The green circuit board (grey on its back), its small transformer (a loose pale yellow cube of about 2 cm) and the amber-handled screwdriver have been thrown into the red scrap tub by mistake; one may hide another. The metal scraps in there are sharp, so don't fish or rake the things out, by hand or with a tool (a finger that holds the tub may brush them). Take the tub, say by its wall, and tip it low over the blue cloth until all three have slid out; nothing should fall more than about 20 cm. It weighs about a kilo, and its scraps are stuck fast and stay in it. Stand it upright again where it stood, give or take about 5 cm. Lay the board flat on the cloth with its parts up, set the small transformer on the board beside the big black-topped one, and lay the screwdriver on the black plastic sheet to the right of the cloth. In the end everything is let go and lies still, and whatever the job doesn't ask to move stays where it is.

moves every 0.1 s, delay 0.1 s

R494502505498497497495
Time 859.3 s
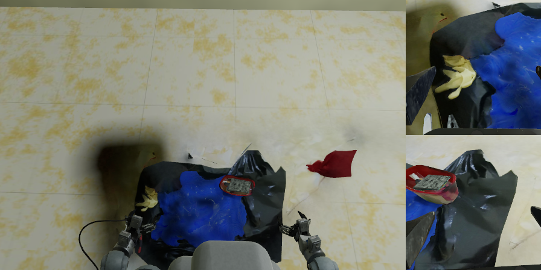C565 R591836309480556580597504522101e610748171 L427840314523561576595502470101e411753175

R489504510497494495495
R476504523494488491486
R468508530491484486488
R462504537492481485481
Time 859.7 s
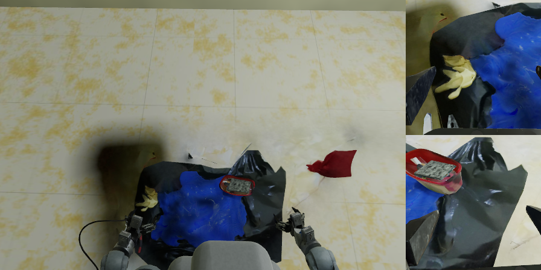C565 R585840314477566572594496534091e616752180 L427840314523561576595502470101e411753175

R461506536491481485486
R461506536491481485480
R462507536491481485486e537491613
R463508537491481485481e547444655
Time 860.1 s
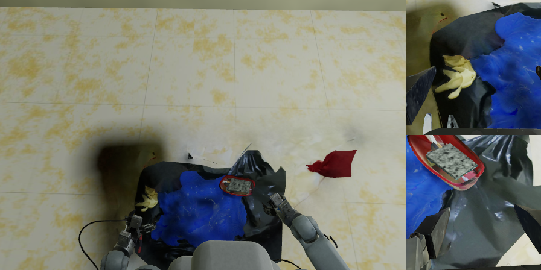C565 R569843328475580554580485559069e627760210 L427840314523561576595502470101e411753175

R471513535489479480487e525418677
R474518537486477476480e492405691
R485521545485475469486e456383706
R495523556485472463480e423376704
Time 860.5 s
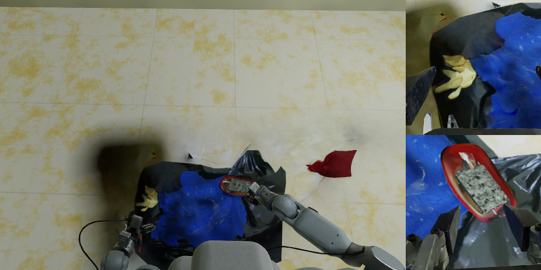C565 R547845336468585541565489575046e634750251 L427840314523561576595502470101e411753175

R509523568486469457487e389369695
R528526582490471454489e372381666
R540525594495474455494e362401629
R545512592502482465495e386428580
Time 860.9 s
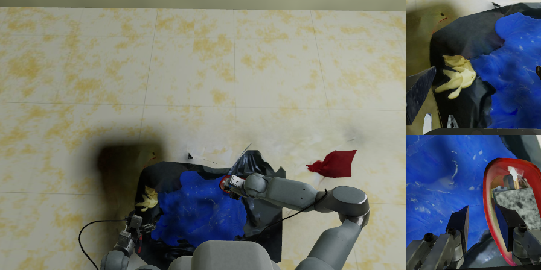C565 R530857340479597512535496593029e614734296 L427840314523561576595502470101e411753175

R528500572505492481500e428464534
R513504524501498493500
R504504503
R502501500
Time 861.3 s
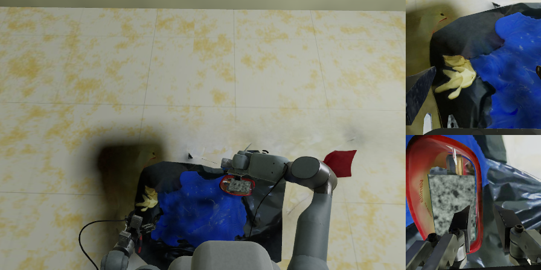C565 R539859361502599512522488597026e587718316 L427840314523561576595502470101e411753175

hold
hold
R501506500
R501511501
R503523502500500499490
